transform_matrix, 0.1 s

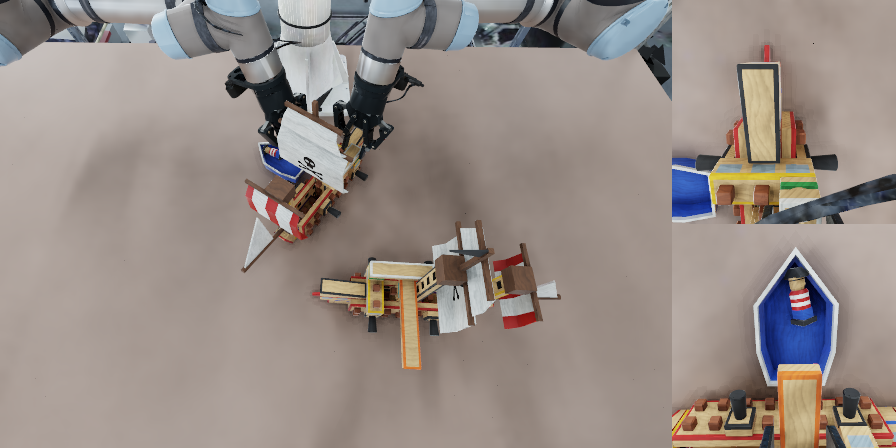R 325 -33 123, 21 27 -94, -80 60 0, 43. L 350 102 131, 22 -15 -96, 59 81 0, 44. Camera 803 7 704, -42 7 -91, 6 100 5
right matrix: -0.562 -0.801 0.207 0.325 -0.753 0.599 0.273 -0.033 -0.343 -0.002 -0.939 0.123; gripper: 0.043
left matrix: -0.779 0.589 0.215 0.350 0.569 0.808 -0.152 0.102 -0.264 0.004 -0.965 0.131; gripper: 0.044

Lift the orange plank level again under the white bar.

right matrix: -0.562 -0.801 0.207 0.324 -0.753 0.599 0.273 -0.034 -0.343 -0.003 -0.939 0.123
left matrix: -0.779 0.588 0.217 0.350 0.570 0.808 -0.146 0.102 -0.261 0.010 -0.965 0.131; gripper: 0.043
